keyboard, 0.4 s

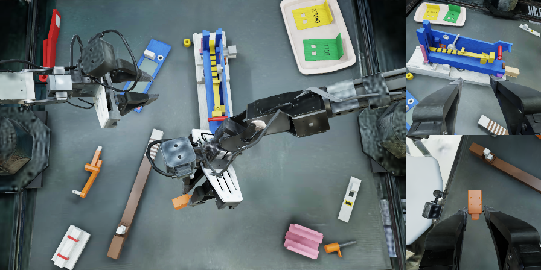R -30 699 56, -53 70 -48, -35 34 87, 17. L -106 674 262, 87 46 19, 28 -13 -95, 31. Camera 874, -1 97 24, 100 1 0

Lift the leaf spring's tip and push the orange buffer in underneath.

R> d25 r16 w40 k5 e9 l4 x17 L> d21 f7 s5 k3 e2 l9
